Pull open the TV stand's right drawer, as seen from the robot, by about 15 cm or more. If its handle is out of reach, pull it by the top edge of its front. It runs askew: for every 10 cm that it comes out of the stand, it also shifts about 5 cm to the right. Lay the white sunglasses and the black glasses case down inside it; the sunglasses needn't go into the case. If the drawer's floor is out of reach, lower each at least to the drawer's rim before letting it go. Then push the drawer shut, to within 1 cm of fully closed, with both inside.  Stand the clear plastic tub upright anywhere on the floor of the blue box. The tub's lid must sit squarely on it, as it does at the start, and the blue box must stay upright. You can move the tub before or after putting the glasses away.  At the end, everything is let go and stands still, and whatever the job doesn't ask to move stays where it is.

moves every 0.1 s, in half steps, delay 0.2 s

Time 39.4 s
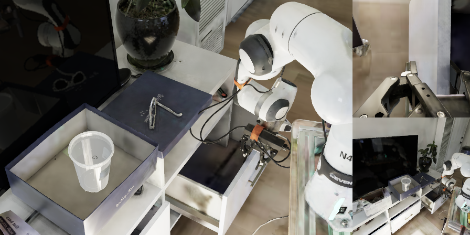C542 R565807522472593475414487550045e562646484

R522502481492502491500
R522502481492502491500
R522502481492502493500
R520502483493502494500
R518504482495500496500
R515504484495500496500
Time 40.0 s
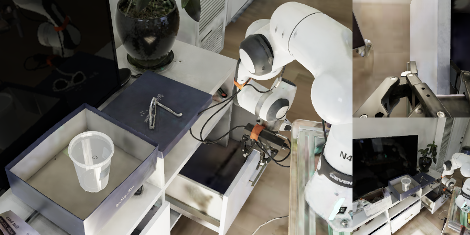C542 R566807522473593474414489551045e562646484

R513504483495500496500
R513504483495500496500
R513504483495500496500
R513504483495500496500
R511502482495500496500
R511504482
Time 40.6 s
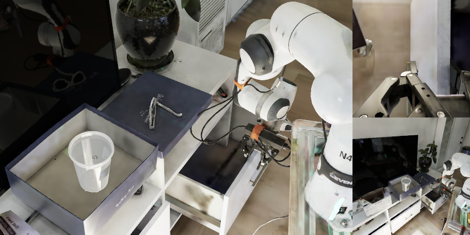C542 R567807522473593474414490551045e562646484

R511504482
R511504484
R511504484
R511504484
R509504484
R501460502
R491418522
R467378513502500494500
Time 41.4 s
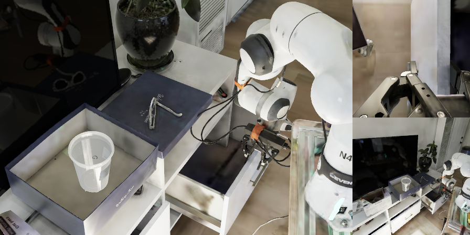C542 R567807522474593474415490551045e562645484

R443342504506502493500
R439364495506502495505
R426358476508504494500
R421356462510506493500
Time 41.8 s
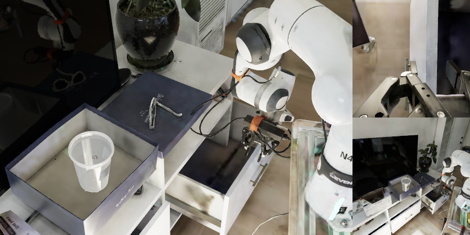C542 R565796524477594474414492550045e558636485

R415346454512506493500e431328457
R430376461509506496500e452362463
R424368459509506496500
R424360459511508497500
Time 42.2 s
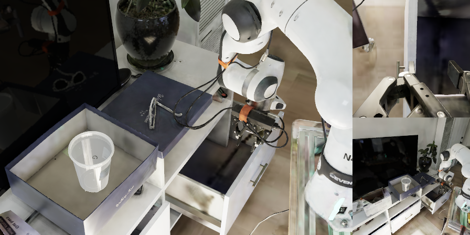C542 R556781521482596479413495549050e548618481

R417346457514508496500
R429374465511508499506
R424368461511508499506
R424362459511508497505
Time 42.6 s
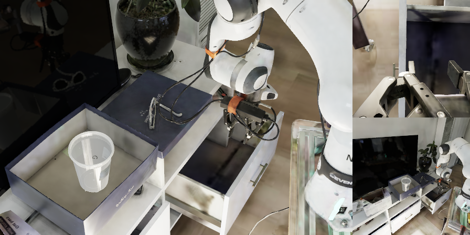C542 R548765517486598484413496549051e541602475

R414354460514504496500
R430382467511502497500
R422378467509500496500
R413380470509494496500
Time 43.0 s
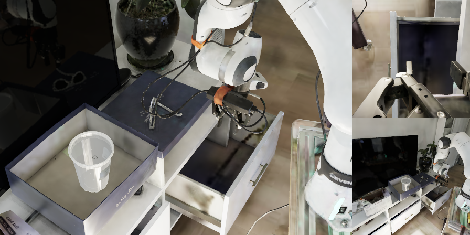C542 R537750513489599489414496550056e537588465

R397376474510490495500
R390388478509486496500
R391404481509484498500
R401420483506484500500
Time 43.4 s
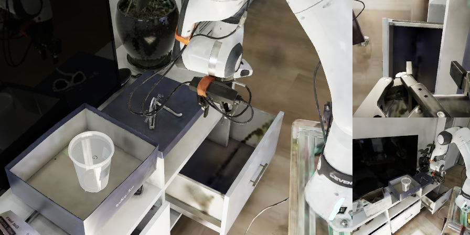C542 R525736511494600494411497545056e533577452

R431440488502488499500
R431450494500486500500
R421452498500484500500
R404452501500480500500
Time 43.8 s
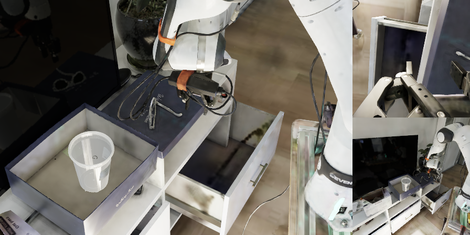C542 R511727509497600499407498536056e531572442

R415456500498484501500
R409458498498484501500
R410462501498482499500
R409464505498482499500
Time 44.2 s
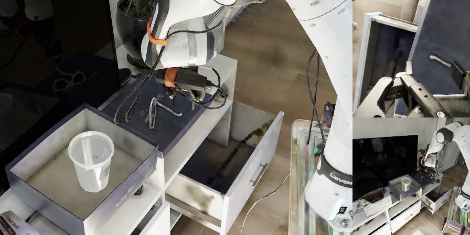C542 R501722510499600500404499526056e529572439

R413470504498482499500
R437478502498488499500
R447490503498490499500
R453498503499492498500
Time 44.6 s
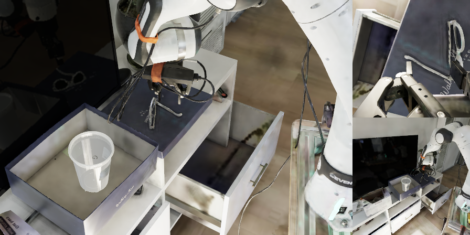C542 R491718510499600500401499517056e528572436

R454502501499492498500
R452502499498494499500
R455500497498494499500
R457498496
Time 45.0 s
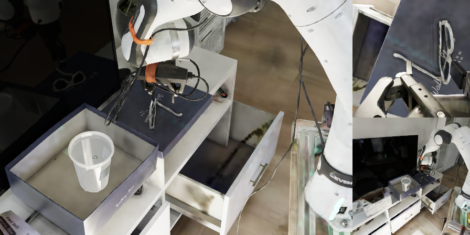C542 R486719512500600501401500512056e526574436

R457496496498496501500
R457496496496496501500
R460494495496496501500
R465494492
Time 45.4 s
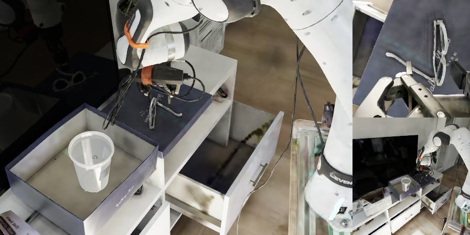C542 R483720512501600502400501509056e524577436

R469492491
R474490490
R474490488
R476488489
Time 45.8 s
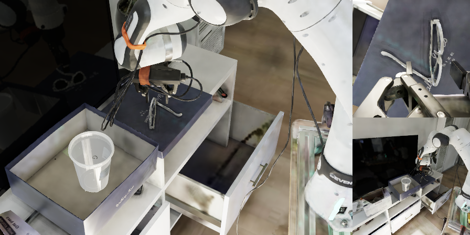C542 R482721513501600502400501508056e523578436

R478490491
R484492491
R486492492
R486492492
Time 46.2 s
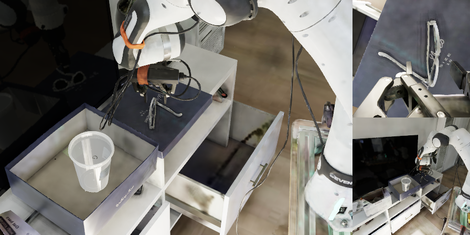C542 R480720512501600502400501507056e523578436

R486492492
R486492492
R487492494
R491494495
R496496499
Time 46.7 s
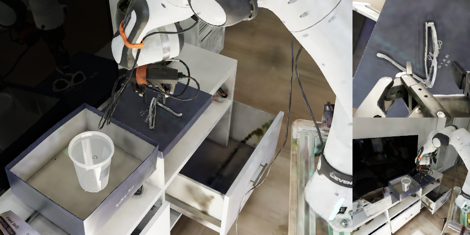C542 R479720512501600501400501507056e523578436

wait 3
R498522499
R496540499
R494544498
R492552500
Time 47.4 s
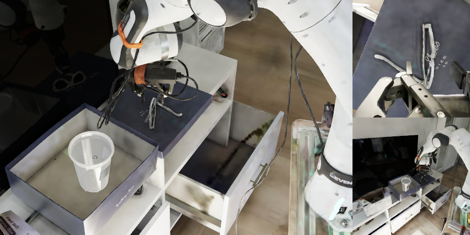C542 R479720511501600500400501507056e523579436

R489550503
R488546507
R489536509503500505500
R489530509503500505500
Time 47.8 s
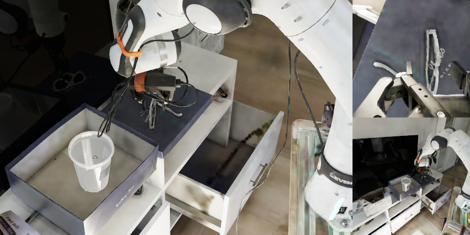C542 R479726510503600499400503507056e521583436

R489526509502500507500
R489526509502500507500
R489526509502500507500
R491528508502500507500
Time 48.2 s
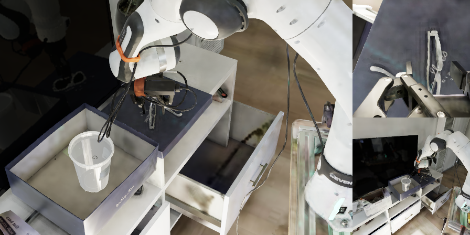C542 R479730510504600500400504507056e519586437

R491526508502500507500
R491520508502500507500
R490514507502500507500
R490510507502500507500
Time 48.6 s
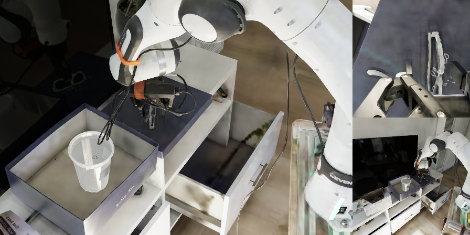C542 R479733510504600500400504508056e519587438

R490508507502500507500
R491508508502498507500
R492508506502500507500
R494506505
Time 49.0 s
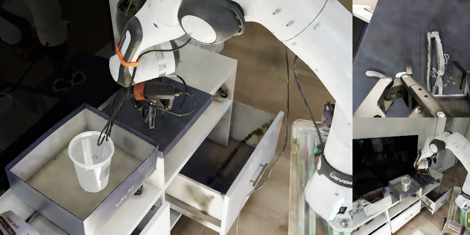C542 R479734510503600500400503508056e519588438

R494506505
R494504505
R494504505
R497504503
R497504503
R497504503
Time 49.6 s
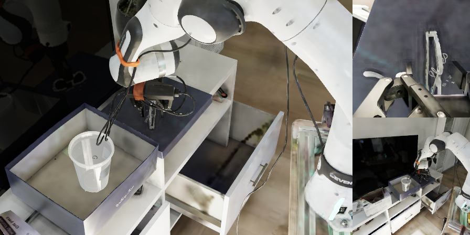C542 R478734511502600500400502509056e519588438

R499504502
R498504501
R498504501
R498502501
R499502504
R499502504
R499502504
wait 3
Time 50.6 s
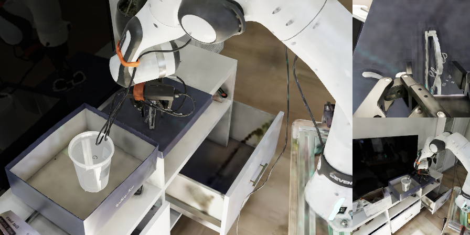C542 R478734511502600500400502509056e519588439

hold
hold
hold
R501500498500498500460
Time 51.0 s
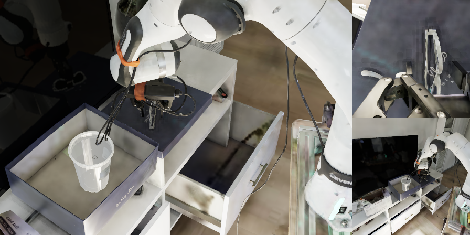C542 R478734511501600501400501508056e519589439

R501500498500500500460
R501500498500500500460
R501500498500500500460
R500500500500500500464
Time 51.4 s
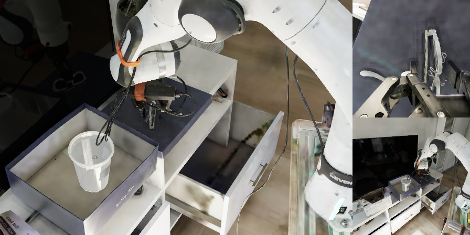C542 R478734511500600501400500507040e519589439

R502500501500500500473
R502500501500500500482
R502500501500500500484
R502500501500500500484
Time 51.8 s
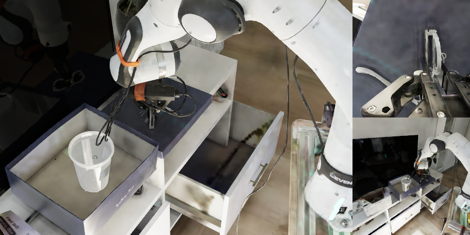C542 R478735511500600501400500507016e519588439

R502500499500500500484
R501500498
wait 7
R504452499
R507404498
R538402492506496493490
R571414479508492488490
R598442464509490484490
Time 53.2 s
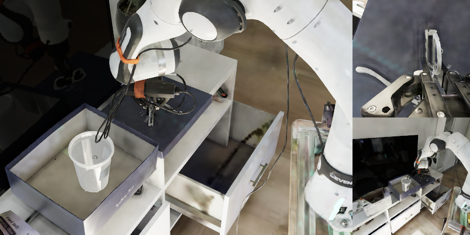C542 R477731513499600502400499507016e520586438

R612474460511488482490
R615494463513486483490
R616502467513484483490
R591498474510488486490
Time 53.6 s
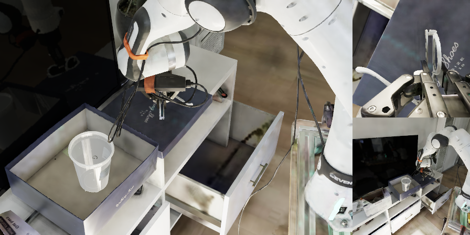C542 R487724511504600508400504503016e522579433

R586496477510488486490
R585496481512486487490
R594498479514484487490
R578494483512488489490
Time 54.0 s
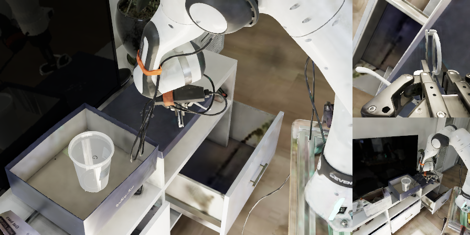C542 R501728507510598514401511498016e522578430

R576506481509486490490
R572516481507484492490
R578528481507482492490
R564524487506486493490
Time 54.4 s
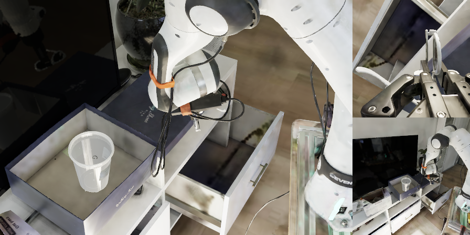C542 R513730506515597521402517492016e521578429

R560538495501486496490
R552552499499484498490
R553566503498482499490
R542554506498486499490
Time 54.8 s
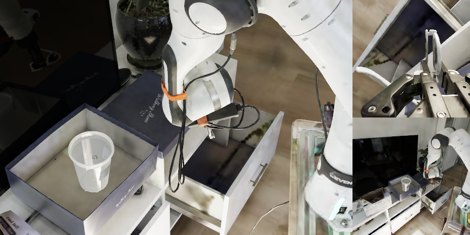C542 R522736503516595525403520485016e521581434

R533562510493484502490
R516572511491482504490
R506586514488478507490
R505570518490484505490
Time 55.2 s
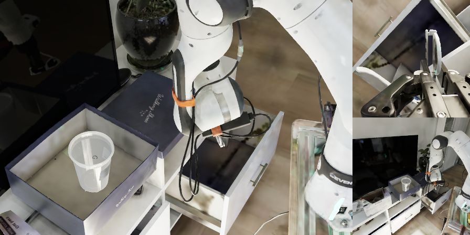C542 R530745502515596524405520478016e524586446

R503578520488484505490
R496584520486482506490
R490596520483480508490
R492580519488484507490
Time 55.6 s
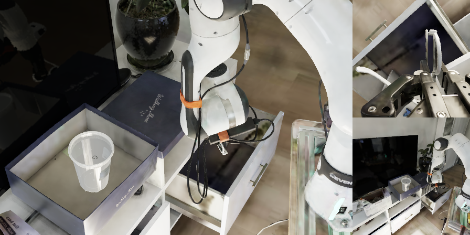C542 R531756503511598518406516469016e529594459

R496584520488486507490
R497590518488484507490
R494600515486484506490
R496584513488486505490
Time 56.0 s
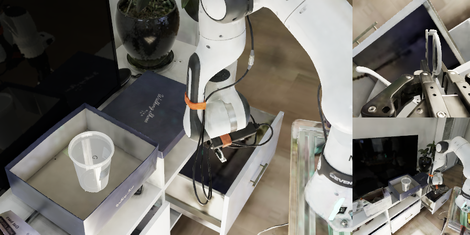C542 R531767505506599513408510462016e534603469

R500588513489488503490
R500594513489490503490
R499602512489490503490
R499586510491490502490
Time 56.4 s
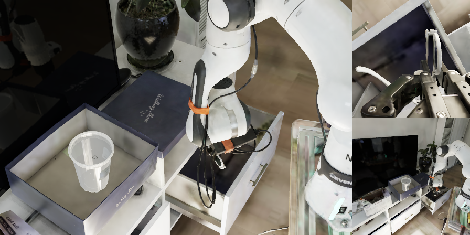C542 R531779507502600508410506456016e539613475

R502590513494492500490
R504594514494494500490
R504600514494494500490
R505588512496494499490
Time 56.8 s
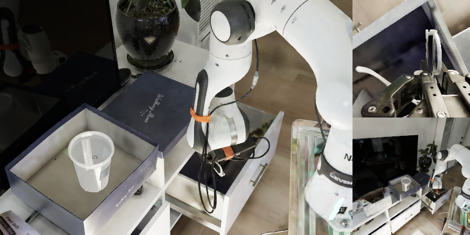C542 R531791508501600506411503454016e542624478

R507582512496494499490
R505572512496494499490
R505564512496494499490
R507556512496494499490
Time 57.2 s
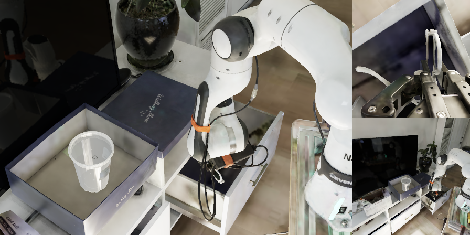C542 R531802509500600505411503454016e543635477

R509548511497494497490
R510542509497494497490
R510536507497494497490
R511532505497494497490
